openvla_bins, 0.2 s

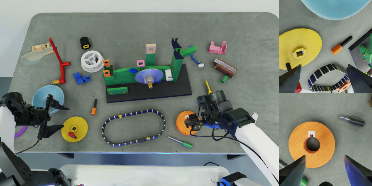R 238 104 789, -9 13 99, 98 -18 11, 56. L -296 96 805, 59 9 81, 31 -94 -12, 69. Camera 851, -1 -43 -90

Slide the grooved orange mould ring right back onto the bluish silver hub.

127 131 138 123 131 122 158 132 116 118 155 122 135 203
